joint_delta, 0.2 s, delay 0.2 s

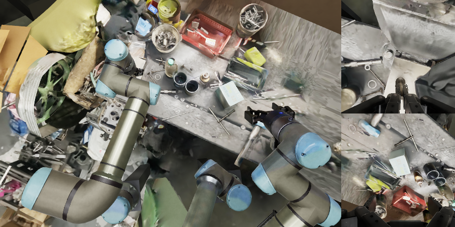R joints 45 -126 110 -95 -72 -42, 376 -336 427, 47 -1 -88, -2 100 -2, 87. L joints 67 -72 89 -108 -91 -8, 608 155 193, 0 0 -100, 25 97 0, 6. Camera 308 -1 1229, 9 -1 -100, -10 -100 0

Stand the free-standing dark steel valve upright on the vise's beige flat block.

L498503508490503498513
